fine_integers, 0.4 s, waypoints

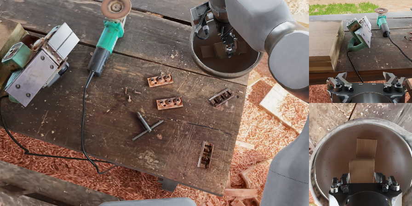R 645 -308 62, 4 -26 -97, 99 15 0, 59. L 300 442 145, 75 -31 -59, -40 -92 -1, 88. Camera 112 -33 861, 40 -2 -92, -6 -100 0
64466,-30754,6179,19095,22254,-2569,5948,29968,44165,14501,25967,-5462,13330,8780

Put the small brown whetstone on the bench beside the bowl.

64900,-26142,10344,17984,23093,-2485,4640,29968,44165,14501,25967,-5462,13330,8780
